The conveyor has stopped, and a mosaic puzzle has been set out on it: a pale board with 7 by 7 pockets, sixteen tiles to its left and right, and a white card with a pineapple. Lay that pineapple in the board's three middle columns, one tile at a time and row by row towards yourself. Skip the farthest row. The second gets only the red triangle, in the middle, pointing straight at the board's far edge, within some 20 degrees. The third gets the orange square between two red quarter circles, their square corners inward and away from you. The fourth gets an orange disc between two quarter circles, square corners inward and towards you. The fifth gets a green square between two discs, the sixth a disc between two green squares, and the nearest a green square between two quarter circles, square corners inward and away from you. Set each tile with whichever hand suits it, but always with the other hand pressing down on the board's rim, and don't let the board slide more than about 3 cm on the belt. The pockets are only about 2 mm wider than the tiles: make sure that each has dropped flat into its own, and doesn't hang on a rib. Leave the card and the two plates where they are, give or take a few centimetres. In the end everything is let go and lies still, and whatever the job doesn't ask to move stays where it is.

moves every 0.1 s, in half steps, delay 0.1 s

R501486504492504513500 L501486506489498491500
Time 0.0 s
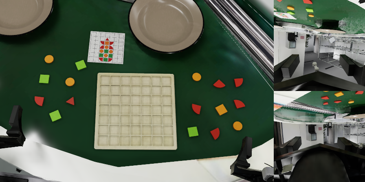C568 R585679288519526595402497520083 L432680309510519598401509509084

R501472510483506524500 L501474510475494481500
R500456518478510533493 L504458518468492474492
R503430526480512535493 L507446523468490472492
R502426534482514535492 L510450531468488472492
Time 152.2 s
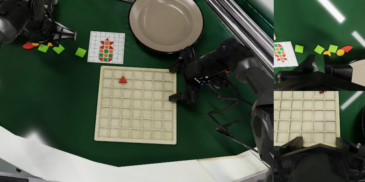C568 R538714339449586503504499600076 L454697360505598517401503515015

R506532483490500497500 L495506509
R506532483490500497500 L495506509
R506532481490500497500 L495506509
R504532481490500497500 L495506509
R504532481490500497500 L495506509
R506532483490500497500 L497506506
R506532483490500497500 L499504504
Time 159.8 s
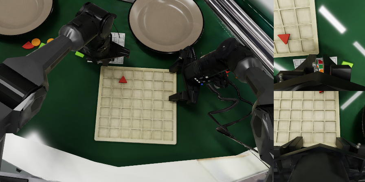C568 R538714339449586503504499600076 L488713354502600503401501513012

R506532483490500497500 L508494497
R506532483490500497500 L508494497
R506532481490500497500 L508494497
R504532481490500497500 L508494497
R504532481490500497500 L508494497
R506532481490500497500 L506496497
R506532483490500497500 L504496497
R506532483490500497500
R504532481490500497500
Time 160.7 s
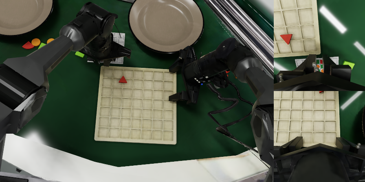C568 R538714339449586503504499600076 L489713353502600503401502513012

R504532481490500497500
R506532481490500497500
R506532483490500497500
R506532483490500497500
R504532481490500497500
R504532481490500497500 L515494494502500498540
R506532483490500497500 L529490490502500498540
R506532483490500497500 L535488489504500497540
R506532481490500497500 L533486490504498497533
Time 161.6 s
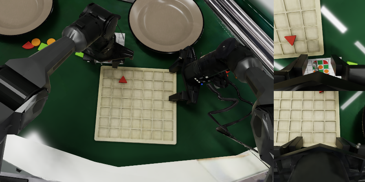C568 R538714339449586503504499600076 L491712352503600503401502515054

R504532481490500497500 L525490493502496498519
R504532481490500497500 L520490495502496498506
R506532481490500497500 L516492496
R506532483490500497500 L516494496
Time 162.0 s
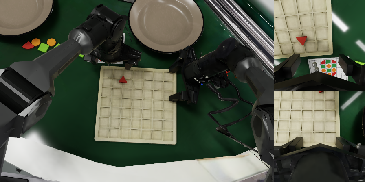C568 R538714339449586503504499600076 L496710351504600504401503515079

R506532483490500497500 L516496496502498498500
R504532481490500497500 L516496496
R504532481490500497500 L510500497
R504532481490500497500 L506500499
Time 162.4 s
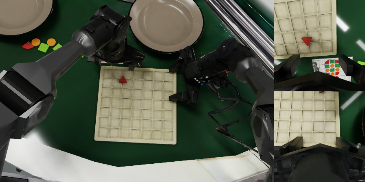C568 R538714339449586503504499600076 L498709350504600505401504515079

R506532483490500497500
R506532483490500497500
R506532483490500497500
R504532481490500497500
